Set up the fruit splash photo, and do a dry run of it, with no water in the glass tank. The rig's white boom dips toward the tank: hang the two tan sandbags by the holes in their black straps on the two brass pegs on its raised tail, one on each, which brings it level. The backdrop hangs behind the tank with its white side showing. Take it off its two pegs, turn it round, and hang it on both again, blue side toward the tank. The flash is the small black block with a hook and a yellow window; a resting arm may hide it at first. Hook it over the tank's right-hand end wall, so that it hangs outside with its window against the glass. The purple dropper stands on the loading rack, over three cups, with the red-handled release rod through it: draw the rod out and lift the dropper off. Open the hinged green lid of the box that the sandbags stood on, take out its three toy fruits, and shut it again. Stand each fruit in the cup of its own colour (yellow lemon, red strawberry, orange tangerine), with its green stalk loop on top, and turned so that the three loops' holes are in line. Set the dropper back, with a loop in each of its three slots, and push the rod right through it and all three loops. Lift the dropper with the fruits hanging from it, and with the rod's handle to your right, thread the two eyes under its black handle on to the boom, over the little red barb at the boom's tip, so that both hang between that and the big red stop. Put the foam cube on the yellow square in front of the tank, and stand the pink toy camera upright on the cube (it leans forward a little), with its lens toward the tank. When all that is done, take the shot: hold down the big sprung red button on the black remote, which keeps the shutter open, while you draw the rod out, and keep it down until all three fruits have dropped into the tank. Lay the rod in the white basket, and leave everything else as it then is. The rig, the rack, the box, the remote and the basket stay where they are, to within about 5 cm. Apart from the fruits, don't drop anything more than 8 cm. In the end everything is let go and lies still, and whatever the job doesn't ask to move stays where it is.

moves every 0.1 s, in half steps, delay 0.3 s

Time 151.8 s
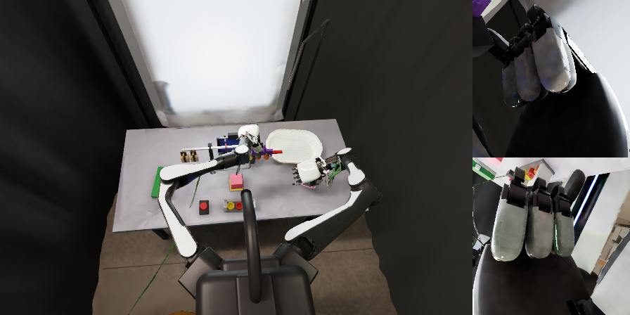C560 R585776373499592462600498493046 L528751411577563508492497600018

R556520529470568489507 L475498502
R554520526470568489506 L483498500
R552522520474570486505 L493498500
R551524518477570484500
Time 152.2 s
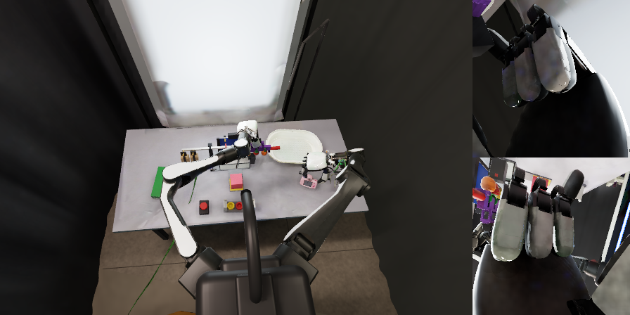C560 R595777380478581446584488448050 L525752416576565508490499600018

R546524510478572481500
R538526506480572482500
R529526500482572481500
R524526496482574481500
